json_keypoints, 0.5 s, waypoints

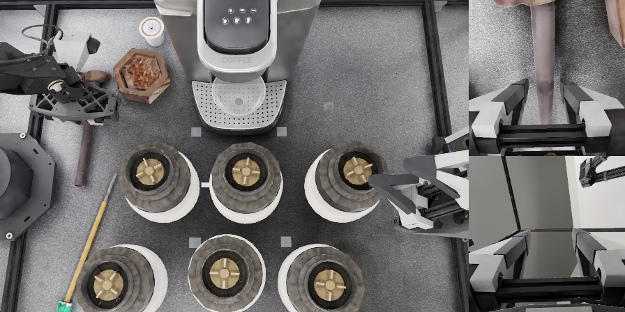R -58 -166 359, 25 88 40, -13 44 -89, 46. L 138 307 14, 3 6 -100, -5 -100 -6, 35. Camera -163 -2 805, 27 2 -96, 0 -100 -2
{"right": {"points": [-88.0, -272.2, 311.2, -54.1, -180.5, 388.1, -62.9, -151.8, 329.6]}, "left": {"points": [134.4, 299.9, 133.3, 136.7, 280.0, 11.8, 139.5, 335.0, 15.4]}}

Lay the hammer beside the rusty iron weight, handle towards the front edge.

{"right": {"points": [-87.3, -272.0, 311.9, -53.4, -180.2, 388.8, -62.2, -151.4, 330.0]}, "left": {"points": [134.2, 299.8, 193.3, 136.6, 279.7, 71.8, 139.5, 335.3, 75.4]}}
